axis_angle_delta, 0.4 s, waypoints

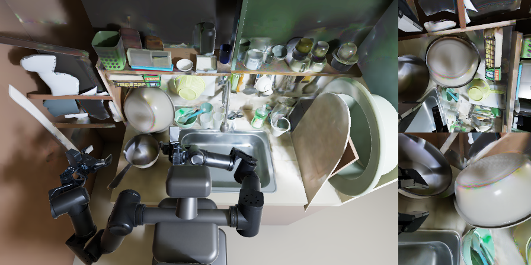R 427 146 303, 65 39 -66, 24 -92 -30, 39. L 314 416 434, 89 -38 -26, -39 -92 1, 107. Camera -160 -32 1369, 53 -1 -85, 2 -100 2

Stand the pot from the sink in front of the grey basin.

done
